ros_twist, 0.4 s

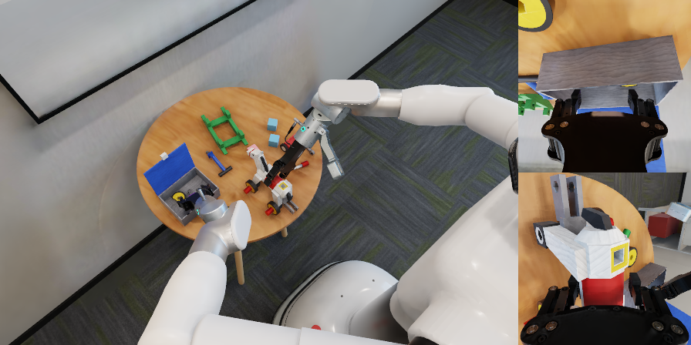R 466 20 81, -2 71 -70, -2 70 71, 51. L 588 217 54, 71 -7 -71, 10 99 0, 60. Camera 134 358 932, 38 -33 -86, -64 -77 0

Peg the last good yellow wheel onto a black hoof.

right_twist: {linear: {x: 0.000, y: -0.074, z: 0.072}, angular: {x: 0.00, y: 0.04, z: -0.04}}
right_gripper: {position: 0.028}
left_twist: {linear: {x: -0.078, y: -0.008, z: 0.065}, angular: {x: 0.01, y: 0.12, z: 0.09}}
left_gripper: {position: 0.061}
